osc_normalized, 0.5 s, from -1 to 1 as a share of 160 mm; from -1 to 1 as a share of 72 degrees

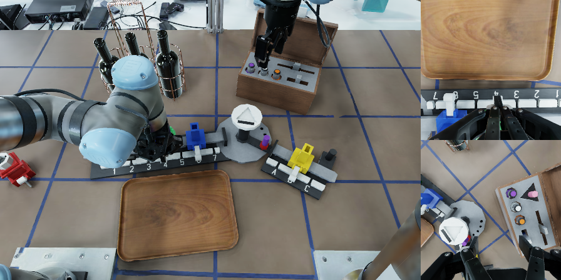R 570 -148 229, -1 -1 -100, 78 -63 0, 72. L 348 145 72, 0 0 -100, -16 99 0, 1. Camera 4 6 702, 54 1 -84, 1 -100 -1

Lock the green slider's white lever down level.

[0.000, 0.000, 0.000, 0.000, 0.000, 0.000, -0.65, -0.002, 0.000, -0.017, 0.000, 0.000, 0.000, 0.99]
